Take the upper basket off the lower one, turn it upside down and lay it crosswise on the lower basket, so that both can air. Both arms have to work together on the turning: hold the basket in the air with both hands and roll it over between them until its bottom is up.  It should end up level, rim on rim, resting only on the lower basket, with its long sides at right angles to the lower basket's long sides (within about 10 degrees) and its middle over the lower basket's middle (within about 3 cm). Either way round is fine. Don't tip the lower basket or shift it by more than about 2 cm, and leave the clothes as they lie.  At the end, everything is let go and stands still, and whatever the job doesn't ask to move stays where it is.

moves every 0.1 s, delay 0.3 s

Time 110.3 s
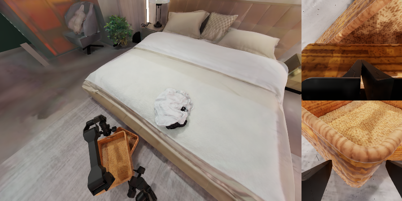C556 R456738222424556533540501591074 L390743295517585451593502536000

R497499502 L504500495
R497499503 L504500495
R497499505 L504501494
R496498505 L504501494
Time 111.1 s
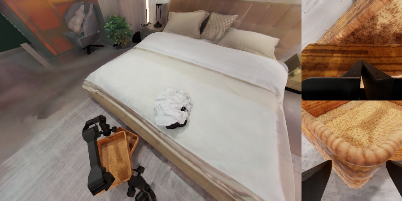C556 R455739222424557531539503592075 L390743295516587452593503536000

R498497504 L504501495497500498500
R498497504 L504501494
R498497504 L504502494
R497497504 L504502494
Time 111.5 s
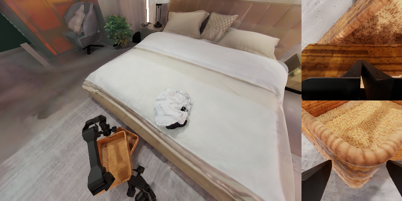C556 R455739222424558531539503592075 L390743295515587452593503535000

R497497505 L504502494
R498497504 L503501495
R498497504 L504501494
R498497504 L503501495
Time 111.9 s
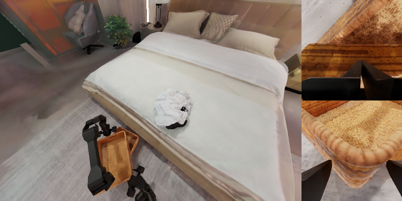C556 R455739222424558531539503592075 L390743295516586452593503535000

R498497504 L504502494
R498497504 L503501495
R498497504 L504502493
R498497504 L504501494
R498496504501500501495 L505500494
R498495504501500501495 L505498494
R498491506501500500495 L505495493
R497487506501501500505 L505493493
R496483506 L505488494
R496480506 L505486494
R496483506 L504490494
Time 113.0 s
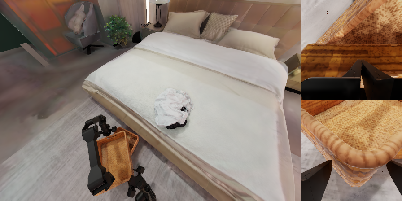C556 R455739222425560529539504592074 L390741294515586452594503535000

R497489506 L505496494
R497493506 L505500494
R497494506 L504501494
R496494506 L504501494
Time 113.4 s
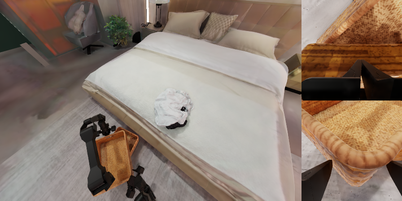C556 R455735222425560530539503592073 L390737295515587452594503535000

R496494506 L504501495
R497494505 L505501494
R497493506 L504501493
R497494506 L504501494
R497494506 L504501494
R496493506 L504500494
R496493507 L504501495
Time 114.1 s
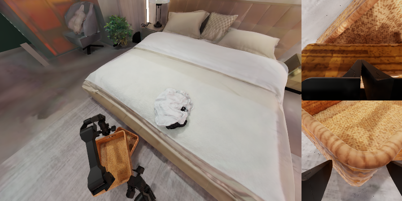C556 R455735222426560530539503592073 L390737295515587452594503535000

R496493507502500502500 L504501494
R496493506 L504500494
R496494506 L505501494
R496494506 L505501494
R497494506 L505501494
R496493508503500502500 L503499495
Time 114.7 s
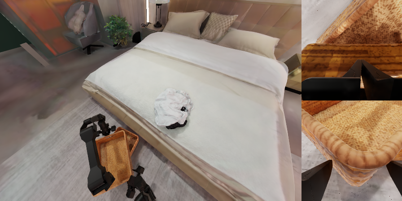C556 R455735222425560530539504592073 L390737295515587452593503535000

R495493509504500502500 L502497496499499499500
R494493511505500502500 L501495497
R494493512506500502500 L501495496499498499500
R494493511506499502500 L500495497
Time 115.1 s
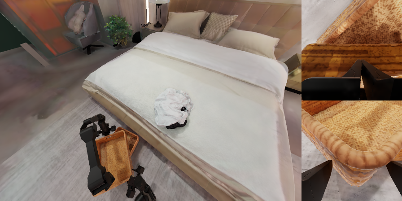C556 R455735222425559530539503592073 L390736295515587453593503535000

R495493508504499502500 L502497495
R495492509504500502500 L502497496
R495493509504500502500 L502496495
R495493510505499502500 L502495496499499499500
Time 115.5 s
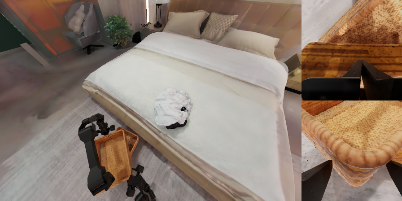C556 R454735224425558531538499593073 L388734296515588454593503537000

R495492510505499502500 L502497496
R495492509505500502500 L502498495
R495492508504500502500 L503498496
R494492507503499502500 L503499496
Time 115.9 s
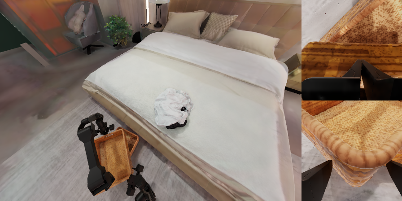C556 R454735225424557532537497593073 L387732296515588455593503538000

R495492509504500502500 L503498496498499498500
R495492509504500502500 L503497496
R495492509504500502500 L503497496499499499500
R494492509505499502500 L502497496
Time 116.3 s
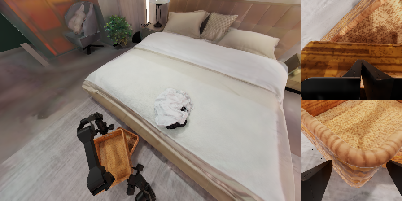C556 R454735226424556533537495593073 L387731297515588455592503538000

R495493508504500501500 L503498495
R495492509504500502500 L503498495
R495492508504499502500 L503497496498499498500
R495492508504500502500 L503498496
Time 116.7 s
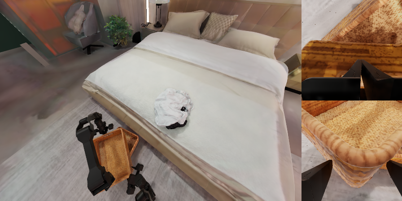C556 R454735227424555534536492593073 L386730297515589456592504539000

R495492508503500502500 L503500495
R495492507503500502500 L504501495
R496492506 L505501494
R496492505 L505501495
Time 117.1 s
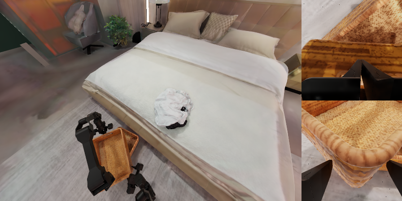C556 R453735228423554534535491593073 L385729297516589457592503540000

R496493505 L505502494
R496493506 L505501495
R496493506 L505502494
R496493506 L505501495
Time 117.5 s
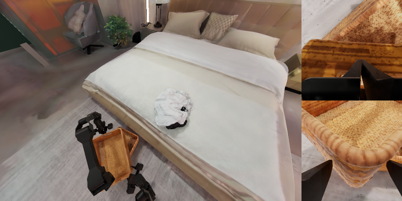C556 R453734228423554535535491593073 L385728297516589457592503540000

R495492506 L505501494
R495492506 L505501495
R496493506 L505502495
R496492506 L505502495
R496492506 L505502494
R495492506 L504501495
R495493505 L504501495
R496493506 L504501495
R496493506 L505501495
R495492507 L505501495
R496493506 L504501494
R494489508504499502500 L502495496499500499500
R494486510506499502500 L501490496499499499500
R494486510505500502500 L502491496
R494487509505499502500 L502491495499499498500
R494485510506499502500 L502489495499498499500
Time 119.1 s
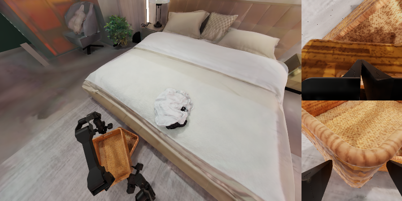C556 R453734228423554535535490593073 L385727298516589457591503540000

R494484511507499502500 L501487496
R494484511507499502500 L501486496499499499500
R493484511506499502500 L502487496500499498500
R494485510505499502500 L502491495
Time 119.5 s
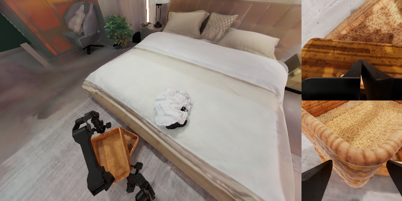C556 R452732230423552536534486593073 L383722298515590459591504542000

R494485510506499502500 L502491496499499498500
R494484510507499502500 L502489496499498499500
R493482510507499502500 L502487497
R493482510507499502500 L502486496499499499500
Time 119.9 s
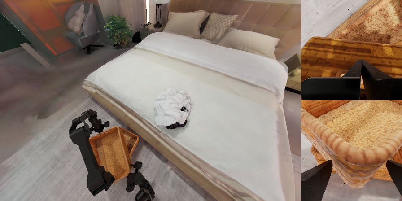C556 R452729232422550538533481593073 L382717299516591461590503544000

R493482511507499502500 L502487496499499499500
R493482510507498501500 L501487496500498499500
R494482510506498501500 L502488495
R493481509507499502500 L502487495499499498500
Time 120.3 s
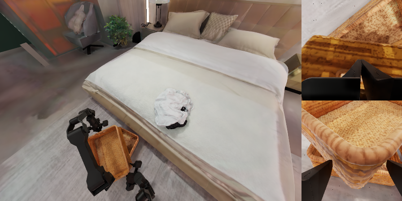C556 R451726234421548540531475592073 L380711299515592463589504545000

R493481509507499502500 L503487496500499498500
R493482509507499502500 L502487496500499499500
R493481510507499502500 L502488496499498499500
R494482509507498502500 L503488496499498499500
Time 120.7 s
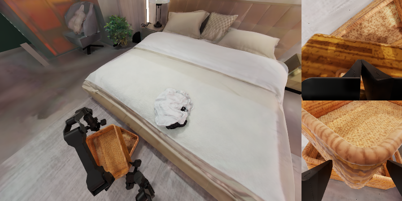C556 R450723235421546541530471591073 L379705299515593465588504547000

R494482509507498502500 L502487496
R494481509508498502500 L502487496500499499500
R493480508508498502500 L502487496500498499500
R493480509507499502500 L502487496
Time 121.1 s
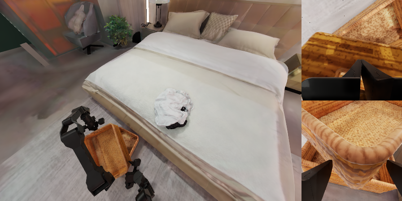C556 R450720237421544542529465589073 L378699299514593467587504549000

R493481508507499501500 L502488495500499498500
R493481509507498501500 L503488496500499498500
R494480509508498501500 L502487496500498499500
R493481508508498502500 L502488496500498499500
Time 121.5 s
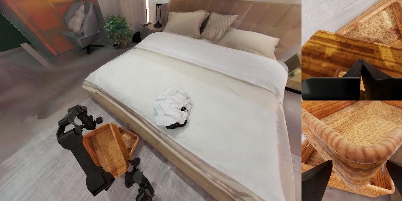C556 R449716239420541544527460587073 L376693299513594470586504551000

R493480508508498502500 L503488496500499499500
R493480508508499501500 L502488496500499499500
R493480508508498501500 L503487497500499499500
R494483507507498501500 L503491496500498499500
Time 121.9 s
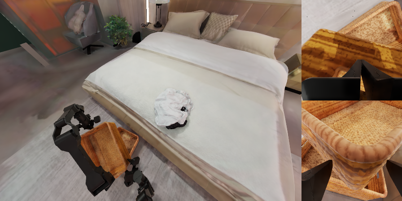C556 R449713241420539545525454585073 L375688299513595473585504552000

R494483508508498501500 L503491496
R492481507509498501500 L503489496500498499500
R493480508510498501500 L502488496501498499500
R493478508510498501500 L502487496501498499500
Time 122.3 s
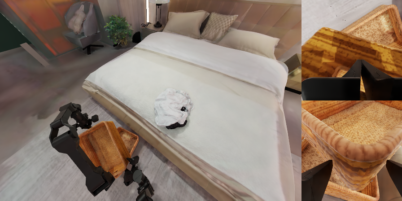C556 R448710243419537546524448582073 L374683299511596475584504554000

R494482507507499501500 L503492497
R493484506507498501500 L503493497500499499500
R493483507508498501500 L503492497500498499500
R494485506506499502500 L504496497
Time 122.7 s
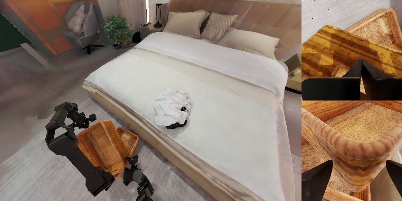C556 R448706245419534548521441578073 L372677299510597478583504556000

R494487504505499502500 L505499498
R494489503503499502500 L506502497
R494489503503499502500 L506502497
R494488503503499502500 L506502498
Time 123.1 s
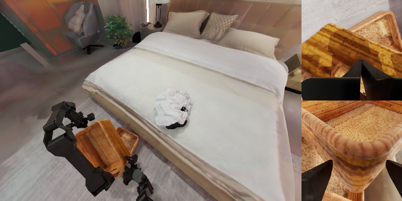C556 R447705246419532549520437575073 L371675299510597480582504558000

R494489502503499502500 L506502497
R494489502503499502500 L505502497
R495490502503499502500 L506502497
R495489503503499502500 L506502497
R494489503503499502500 L505503497
R494489502503499502500 L506502497
R494489503503499502500 L506502497
R494489503503499502500 L506503498
R495489502503499502500 L506502497
R495489503503499502500 L506502497
R494489503502499502500 L505502497
R494486504505498502500 L503499496500500498500
R493483506508498501500 L502496495500499499500
R492481508511498500500 L501492496501498500500
R492479510513498499500 L500489496501497500500
R491479508512497499500 L501490497501497500500
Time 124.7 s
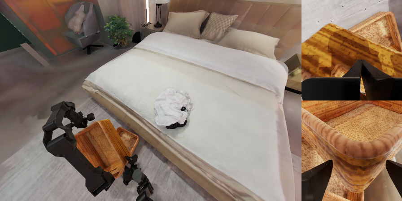C556 R447705246419532549519436574072 L371674298510598481581504558000

R491479508513497499500 L500491497502497500500
R491478508515497498500 L501490496502497500500
R492481506513497498500 L501492496501497499500
R492481507515497498505 L501493497501497499500
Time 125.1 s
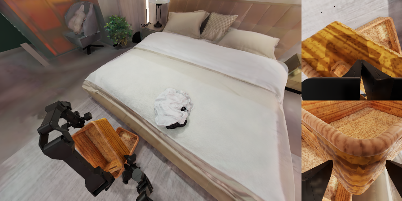C556 R446701248419529551515427566072 L369669298507599485579504561000

R491479508517497497500 L500491497501497500500
R491478508519497496500 L499491496501497500500
R491478507519496495500 L499491496501497500500
R493480507519497495500 L499493495501496500500
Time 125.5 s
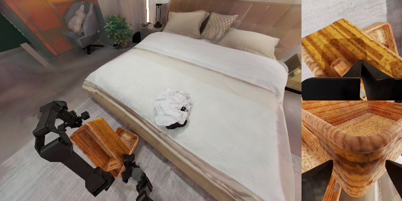C556 R445698251418524552508415552071 L366665297504599490575504566000

R492480507519497495500 L499494496501496500500
R492482506519497494500 L499496496501497499500
R492483505518497494500 L499498496500497499500
R493484505518498494500 L500499496500497499500
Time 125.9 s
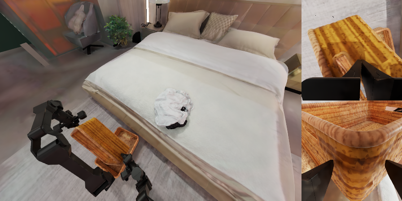C556 R443695253418520553497405532070 L364661297502600493572504570000

R493485504517498495500 L501500496500497498500
R494486503513498497500 L502501496
R494487503512498497505 L502502497499499498500
R494487503514498496500 L501502497499498499500
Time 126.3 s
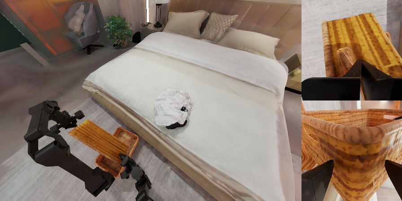C556 R443693255418518554488402514070 L362659296501600495569503573000

R494488502512498496500 L501503496498498498500
R494489502512498496500 L502504497498498498500
R494489502513498495500 L502505497499498498500
R494490502513498496500 L501504496499498498500
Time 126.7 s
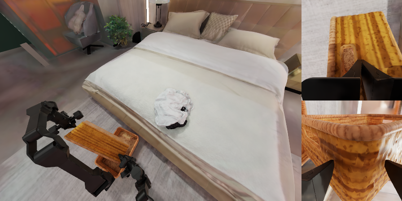C556 R442693255418516555479402497069 L361659295501600495566503575000

R494490501512498496500 L503506497498499497500
R494490501511498496500 L503505498498499497500
R494491500511498496500 L502506497498498497500
R494491500511498496500 L503506497498498497500
